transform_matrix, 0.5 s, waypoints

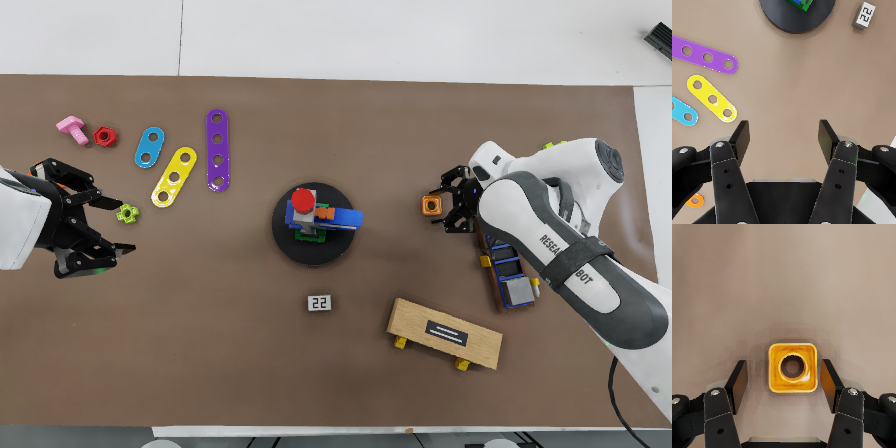R 616 -234 22, -1 42 -91, 100 2 0, 65. L 527 301 298, 1 -18 -98, -93 -38 6, 66. Camera 459 9 765, 16 -2 -99, 0 -100 2
right matrix: -0.018 1.000 -0.012 0.616 0.907 0.021 0.422 -0.234 0.422 -0.004 -0.907 0.022; gripper: 0.065
left matrix: 0.379 -0.925 0.014 0.527 -0.909 -0.375 -0.180 0.301 0.172 0.055 -0.983 0.298; gripper: 0.066

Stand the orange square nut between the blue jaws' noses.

right matrix: -0.021 1.000 -0.009 0.624 0.905 0.023 0.424 -0.231 0.424 0.000 -0.906 0.015; gripper: 0.064
left matrix: 0.379 -0.925 0.013 0.528 -0.909 -0.375 -0.180 0.301 0.172 0.056 -0.984 0.298
